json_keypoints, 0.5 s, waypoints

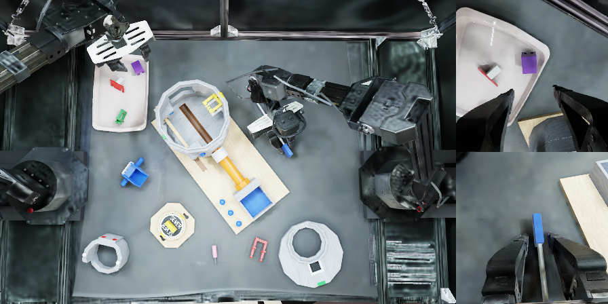R 104 -169 18, -74 -39 -55, -46 89 0, 24. L 319 236 81, 1 -1 -100, 46 -89 1, 49. Camera 7 6 846, 10 -2 -99, 0 -100 2
{"right": {"points": [192.3, -122.2, 84.4, 113.8, -188.3, 18.5, 93.5, -149.5, 18.4]}, "left": {"points": [318.3, 236.7, 201.4, 335.0, 205.1, 81.8, 303.1, 266.5, 81.1]}}

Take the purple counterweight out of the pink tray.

{"right": {"points": [192.1, -122.3, 84.5, 114.0, -189.1, 18.5, 93.0, -149.0, 18.3]}, "left": {"points": [325.7, 241.5, 188.3, 341.0, 211.7, 67.9, 308.7, 273.4, 68.7]}}
